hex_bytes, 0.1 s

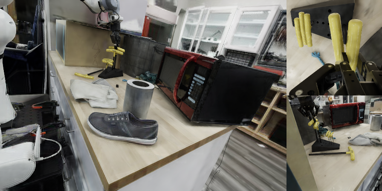R -187 90 1104, 20 98 -8, 27 3 96, 20. Camera 297, 7 36 93, 98 -19 0

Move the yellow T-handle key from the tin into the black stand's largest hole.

800800800800800800FFD
